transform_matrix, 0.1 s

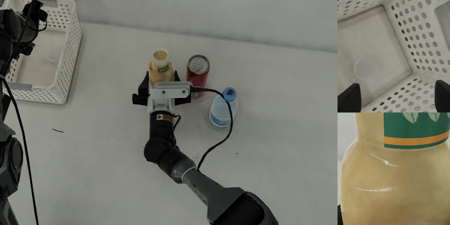R 502 93 81, 96 14 -23, 14 -99 1, 65. L 547 416 156, 50 11 -86, 82 -37 43, 61. Camera 89 13 931, 35 5 -93, 15 -99 0
right matrix: 0.228 0.141 0.963 0.502 0.039 -0.990 0.136 0.093 0.973 0.007 -0.232 0.081; gripper: 0.065
left matrix: 0.268 0.823 0.501 0.547 0.923 -0.369 0.112 0.416 0.277 0.432 -0.858 0.156; gripper: 0.061

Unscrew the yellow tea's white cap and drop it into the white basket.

right matrix: 0.233 0.142 0.962 0.502 0.042 -0.990 0.136 0.093 0.972 0.008 -0.237 0.071; gripper: 0.081
left matrix: 0.268 0.823 0.500 0.545 0.923 -0.369 0.112 0.415 0.277 0.432 -0.859 0.157; gripper: 0.062
